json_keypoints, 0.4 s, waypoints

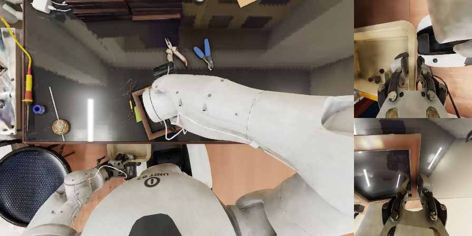R 316 -114 25, 7 -21 -98, 22 -95 22, 18. L 97 137 -155, 13 -63 -77, -97 8 -23, 20. Camera 267 -55 656, -1 -4 -100, -13 -99 4
{"right": {"points": [308.2, -88.4, 142.3, 312.1, -95.4, 21.1, 320.3, -131.8, 29.5]}, "left": {"points": [81.6, 212.2, -63.6, 78.2, 138.2, -160.1, 116.8, 135.0, -150.7]}}

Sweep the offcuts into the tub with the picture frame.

{"right": {"points": [337.2, -45.2, 142.6, 350.0, -60.8, 23.9, 359.7, -77.6, 28.9]}, "left": {"points": [81.4, 212.2, -63.7, 87.6, 137.6, -158.0, 106.9, 136.0, -153.3]}}
